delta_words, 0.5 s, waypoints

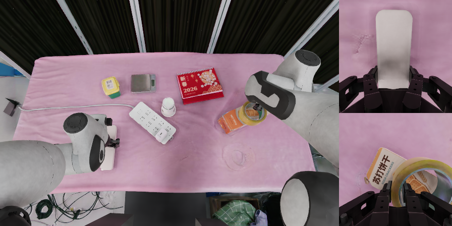R 395 764 326, 1 100 -2, -61 -1 -79, 18. L -273 844 160, 0 100 -2, 100 0 1, 49. Camera 873, 0 94 35, 100 0 0

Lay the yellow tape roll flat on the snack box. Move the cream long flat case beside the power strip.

R left 5 down 17 away 13 tipaway 1 cw 1 tipleft 1 close 18 L left 1 down 12 away 10 tipaway 1 close 40
